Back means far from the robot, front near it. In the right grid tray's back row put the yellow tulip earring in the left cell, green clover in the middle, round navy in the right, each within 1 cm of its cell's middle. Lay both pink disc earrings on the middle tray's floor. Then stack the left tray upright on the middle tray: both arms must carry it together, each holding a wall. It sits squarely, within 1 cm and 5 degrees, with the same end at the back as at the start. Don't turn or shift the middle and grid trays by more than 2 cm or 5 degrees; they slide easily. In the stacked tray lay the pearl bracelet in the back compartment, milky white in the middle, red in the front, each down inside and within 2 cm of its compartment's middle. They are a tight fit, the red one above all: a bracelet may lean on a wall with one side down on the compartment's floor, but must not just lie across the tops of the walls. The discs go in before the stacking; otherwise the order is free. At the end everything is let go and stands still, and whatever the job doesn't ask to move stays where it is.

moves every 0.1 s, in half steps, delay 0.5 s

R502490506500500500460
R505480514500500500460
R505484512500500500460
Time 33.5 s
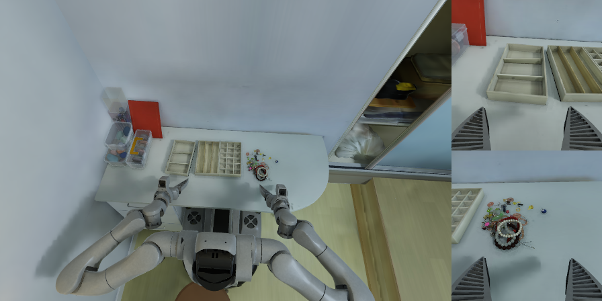C557 R567792381502563577600503494119e613750250 L437790390509562578600494493119e368730266

R502494506500500500460
R502500502500500498460
R502500500500500498479
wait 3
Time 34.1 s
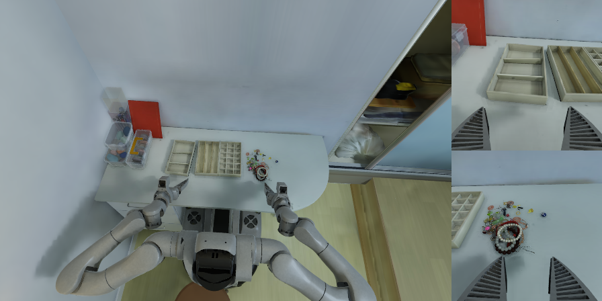C557 R567790383502564577600504494055e614749253 L437790390509562578600494493119e368730266

hold
R496500506500498500500e500504506
R488504525500490500500e506512526
R475512546496478502500e514518555
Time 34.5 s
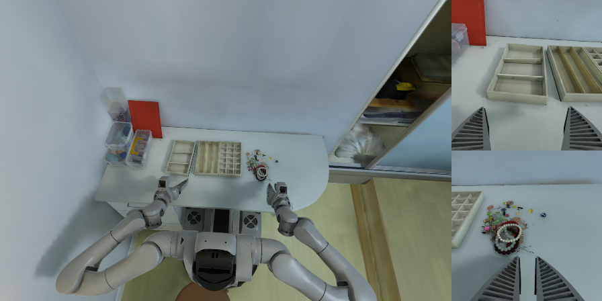C557 R567790383502564577600503495022e615749253 L437790390509562578600494493119e368730266

R470510562494470500500e519516581
R472506568492464499500e522508601
R478500566490462495500e521494611
R494492557488466493500e519478613
R511480547485470491500e517462605
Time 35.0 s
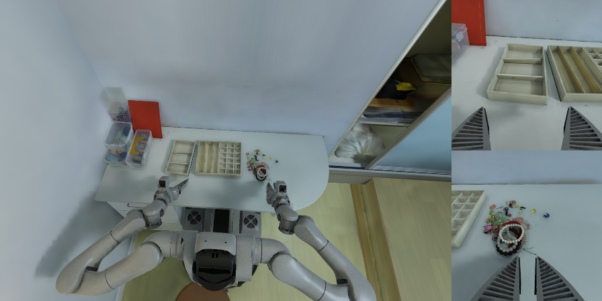C557 R565791386498564576600504499022e615751257 L437790390509562578600494493119e368730266

R524470535483476491500e512450591
R534462524486484493500e509446572
R533460514490490495500e505454548
R522474505494494496500e502470528
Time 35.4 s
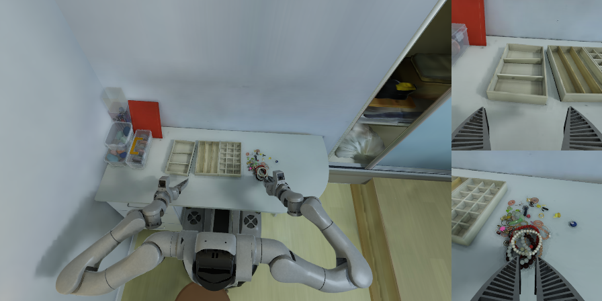C557 R560795397481571568597504523022e619751276 L437790390509562578600494493119e368730266

R508484503e501486512
R502496502
hold
hold
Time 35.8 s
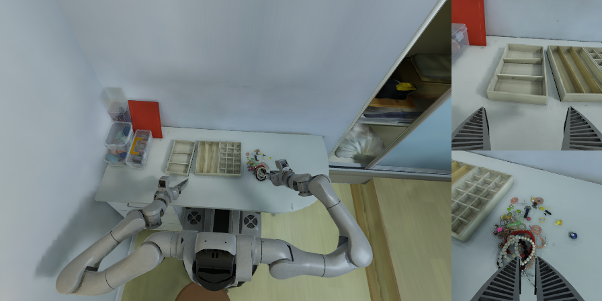C557 R565791402475579555593503537022e622743292 L437790390509562578600494493119e368730266

hold
hold
hold
hold
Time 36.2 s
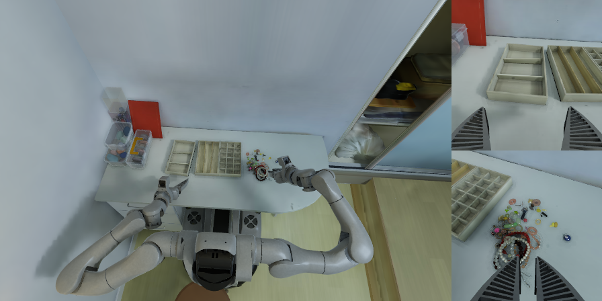C557 R567788403475581554592502539022e622740295 L437790390509562578600494493119e368730266

Re500500500
R500502502e500502500
R500502504e500502502
R499500508e500502504
R497502510e500504506
R497498514502498502500e501504508
R497494518e501504508
R495498518e501504510
R495496522502500504500e499504512
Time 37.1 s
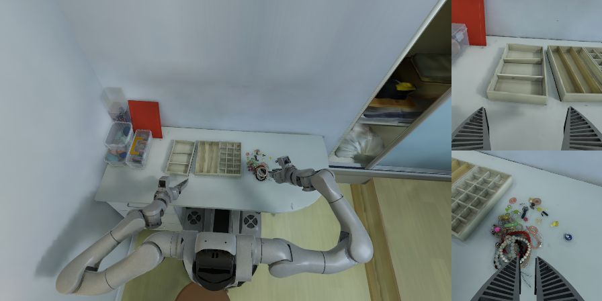C557 R567789403475581553592503539022e622740296 L437790390509562578600494493119e368730266

R496490526504498504500e499504512
R494492526e499504514
R492492529504498504500e499502516
R492484533506498504500e499500516
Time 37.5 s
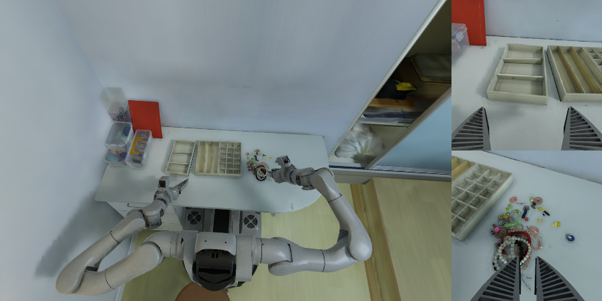C557 R566792404474581552591504540022e622741297 L437790390509562578600494493119e368730266

R492492529504496504500e499500518
R492488531e499498522
R492486533504498502500e500496524
R494480536504496502500e500492524
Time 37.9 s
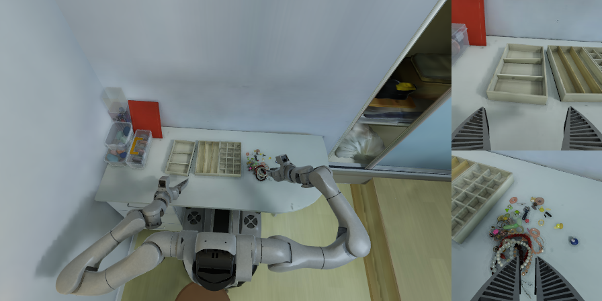C557 R565793407472581551591505542022e622742300 L437790390509562578600494493119e368730266

R494474538506496502500e500490524
R495468540508496501500e499488522
R494476534506496502500e499488520
R496474532504496502500e499486520
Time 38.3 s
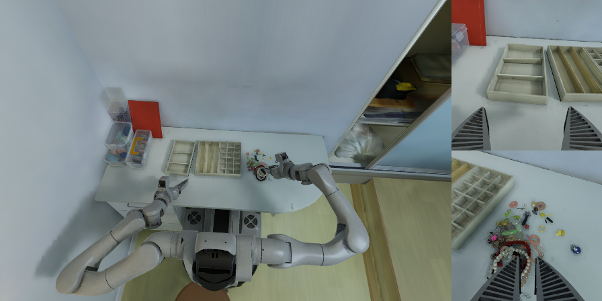C557 R564795411469581551590507544022e622742303 L437790390509562578600494493119e368730266

R498472534504496502500e499484520
R498466536506496502500e501482518
R498466534508496499500e501480516
R500468530506496500500e501478514
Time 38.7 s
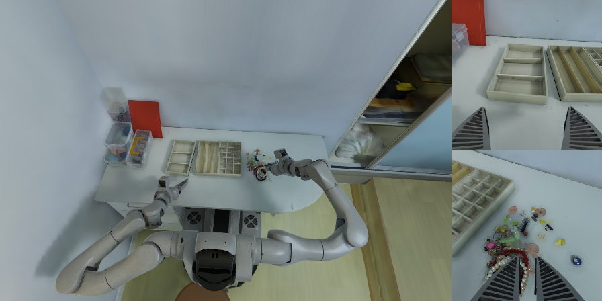C557 R563795416467580550588508546022e622741307 L437790390509562578600494493119e368730266

R502468526504496500500e501476514
R504462528506496500500e501474512
R504462526506494500500e501474508
R505464522506496500500e500474506
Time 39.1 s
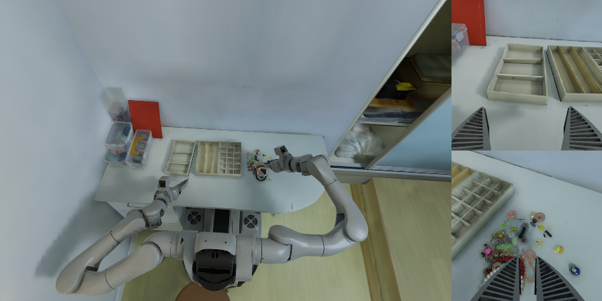C557 R563794420465580548587508549022e622738311 L437790390509562578600494493119e368730266

R507462522506496498500e500474504
R509466517506496498500e500474502
R509464515506496498500e500474500
R511466511e500476498
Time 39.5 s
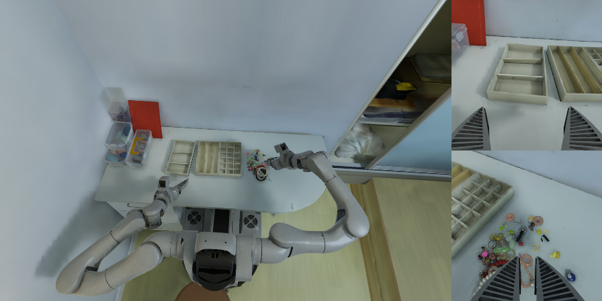C557 R563793422464581546585508552022e622734313 L437790390509562578600494493119e368730266

R513468509504498500500e500476496
R514470507504496498500e500476496
R514468507e500476496
R510470505504498498500e500478494
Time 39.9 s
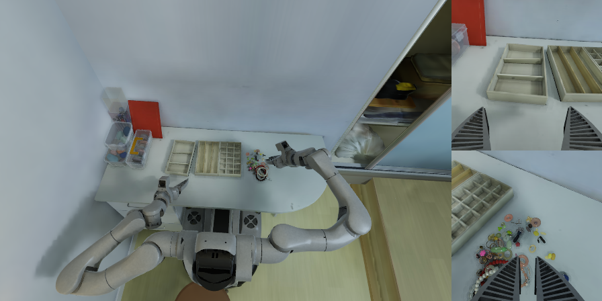C557 R565791423464582545584507554022e622730313 L437790390509562578600494493119e368730266

R514472503e500478494
R514474501502498498500e499480492
R512472503e499482492
R512480499504496498500e501484490
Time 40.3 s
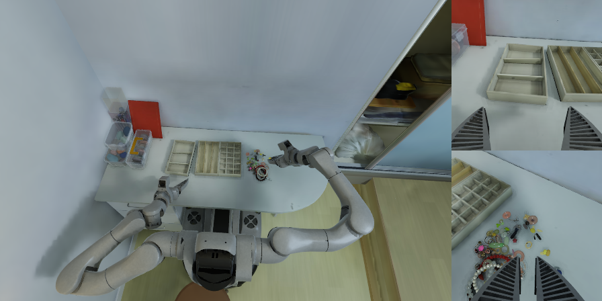C557 R568789422464582544583506556022e622726312 L437790390509562578600494493119e368730266

R512480499e501486488
R512476501504498500500e501488490
R512480499e499488492
R510486497e499490492
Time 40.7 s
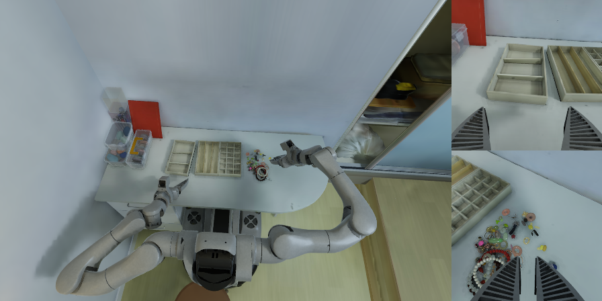C557 R571788420465583543582506556022e622722310 L437790390509562578600494493119e368730266

R508480501502500498500e500490494
R506484502e500492498
R506496496e500496494
R506498496e499496492
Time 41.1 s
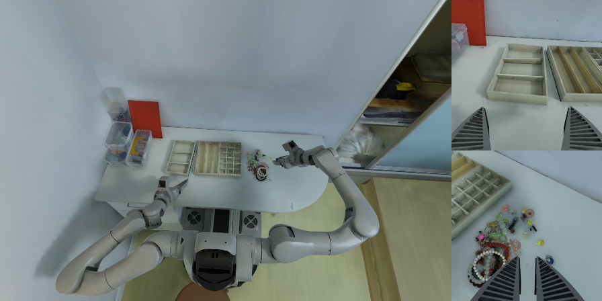C557 R574787418465584542581505558022e622720308 L437790390509562578600494493119e368730266

R504494500e500498494
R502492504e500498498
R500496502e500500498
R498496502
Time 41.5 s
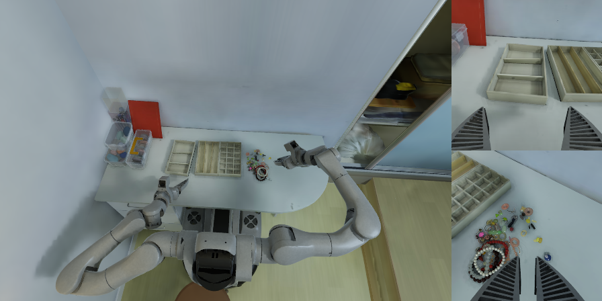C557 R576786417466584542581505558022e622719306 L437790390509562578600494493119e368730266

hold
hold
hold
R500500504500496500500e500494504
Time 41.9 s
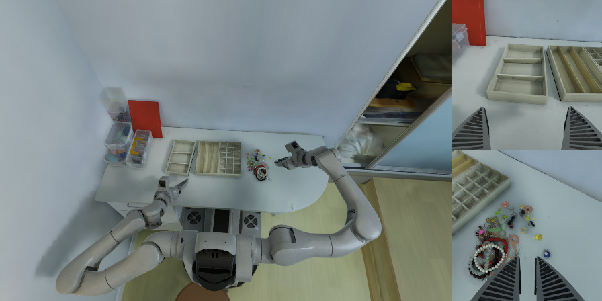C557 R577786416466584542581505558022e622719305 L437790390509562578600494493119e368730266

R503504512500494496500e499482512
R507510520497490492500e496466524
R510516527495484488500e492450539
R512522533495480484500e485438551
R512526535495474480500e476432562
R512524535492466476500e464428572
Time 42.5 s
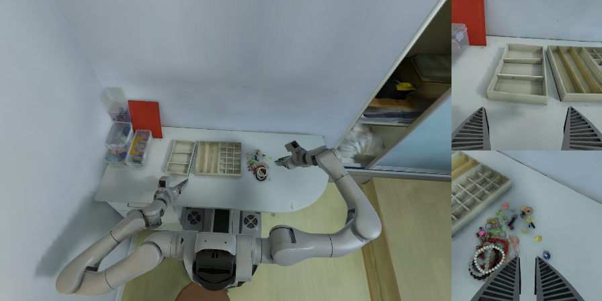C557 R577785417465584542581504559022e622717306 L437790390509562578600494493119e368730266

R510524531490460473500e453430581
R508526526488456471500e441438586
R505524518486454469500e433446584
R503520510484452467500e427456583
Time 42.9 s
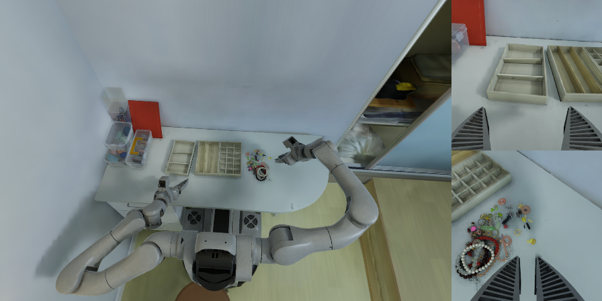C557 R579788423468588536573499568022e620708315 L437790390509562578600494493119e368730266

R500516504482454467500e425468575
R500512500482456469500e428478567
R500510498484464475500e437486552
R500506498489472481500e450492537
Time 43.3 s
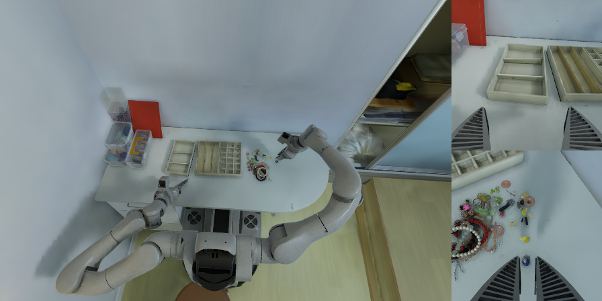C557 R581792429476595521551493586022e610695329 L437790390509562578600494493119e368730266

R500504498493482486500e469496522
R500504498496492494500e487500511
R502504498
R504504498
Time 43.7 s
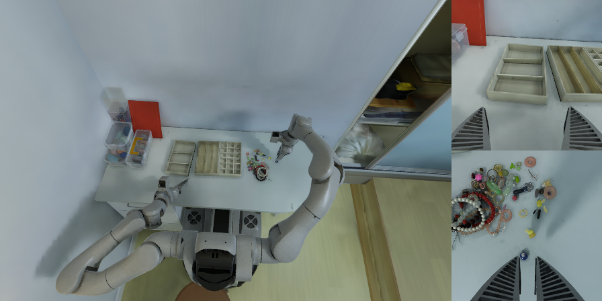C557 R581794429493600505521497598022e597688343 L437790390509562578600494493119e368730266

R502502498
R502502498
hold
hold
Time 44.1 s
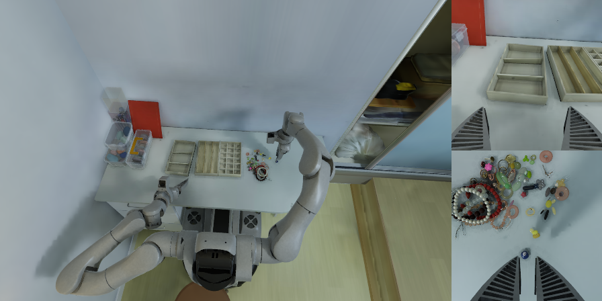C557 R580795429500600500510500600022e591687347 L437790390509562578600494493119e368730266

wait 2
R500512498
R500524496
R500532494
R500532494
R502522496
R502522498e514522501
R502526502e514526501
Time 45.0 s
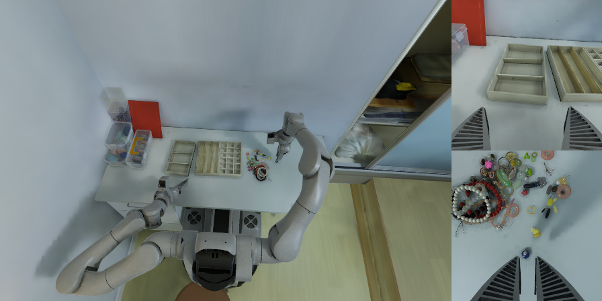C557 R581796429500600500510500600022e591688348 L437790390509562578600494493119e368730266

R502522498
R502510500
R500504504
R500502506
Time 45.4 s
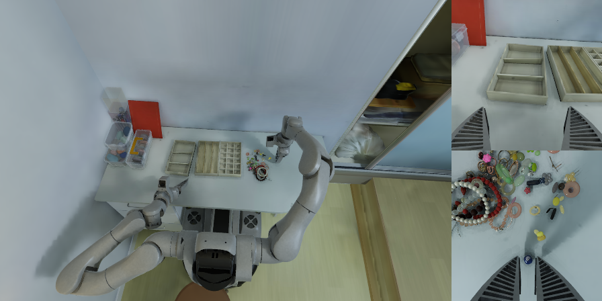C557 R581801428500600500509500600022e592690348 L437790390509562578600494493119e368730266

R500502504
R500502504502500500495
R500502504502500500495
R500502502500500500495
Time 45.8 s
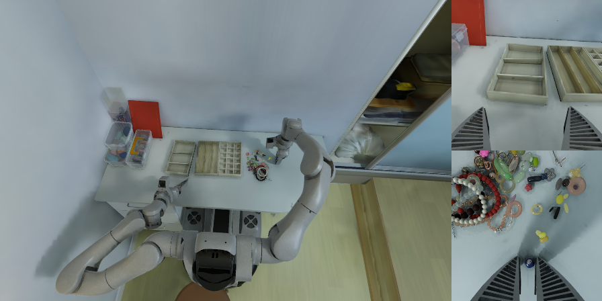C557 R581804427500600499510501600022e594692348 L437790390509562578600494493119e368730266

R500500502500500500495
R500498502502500500495
R500498500502500500495
R500500502500500500495
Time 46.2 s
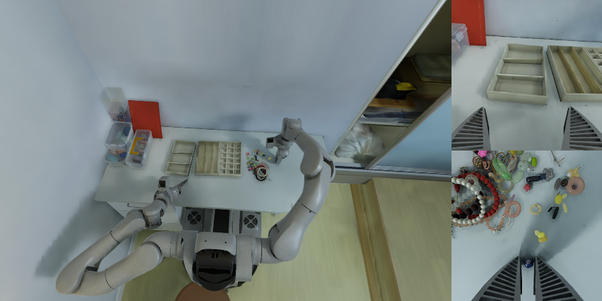C557 R581805428500600500510500599018e594692348 L437790390509562578600494493119e368730266

R502498504500502498495
R500500502500500500495
R498500500500500500495
R498486502500500500508
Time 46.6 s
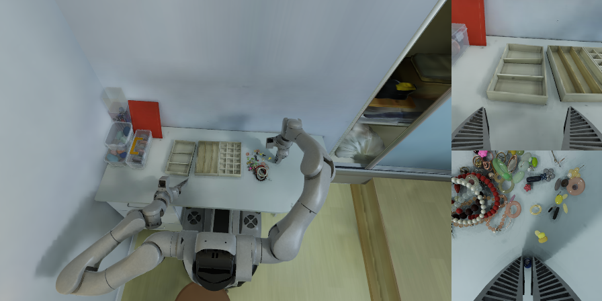C557 R581805428500600500510500600010e594692348 L437790390509562578600494493119e368730266

R498474502
R498466504
R498466504
R498466504
